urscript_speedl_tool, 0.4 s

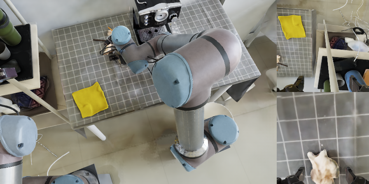R -80 991 569, -4 98 21, -98 0 -19, 81. L -431 585 265, -17 88 45, -94 -1 -33, 88. Camera 1743, 0 93 36, 100 0 0

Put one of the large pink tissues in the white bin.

speedl(in_tool([0.001, 0.001, 0.000, 0.00, 0.00, 0.00]), a=5) # right
rq_move(21) # right
speedl(in_tool([0.000, 0.000, 0.000, 0.00, 0.00, 0.00]), a=5) # left
rq_move(0) # left
